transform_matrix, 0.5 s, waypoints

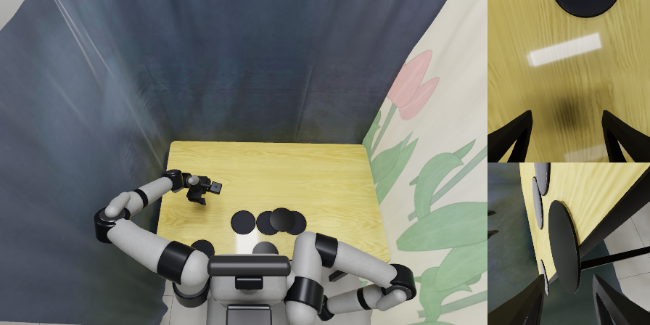R 109 -118 18, 71 61 -36, -27 -23 -93, 41. L 376 183 126, -9 -28 -95, -97 24 2, 60. Camera -124 1 1249, 51 1 -86, 0 -100 -1
right matrix: 0.653 -0.271 0.707 0.109 -0.757 -0.230 0.611 -0.118 -0.003 -0.935 -0.356 0.018; gripper: 0.041
left matrix: -0.225 -0.970 -0.089 0.376 -0.928 0.241 -0.284 0.183 0.297 0.019 -0.955 0.126; gripper: 0.060

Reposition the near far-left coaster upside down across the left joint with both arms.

right matrix: 0.655 -0.283 0.700 0.126 -0.756 -0.239 0.610 -0.101 -0.006 -0.929 -0.370 0.013; gripper: 0.029
left matrix: -0.225 -0.970 -0.089 0.376 -0.928 0.241 -0.285 0.183 0.298 0.018 -0.955 0.126
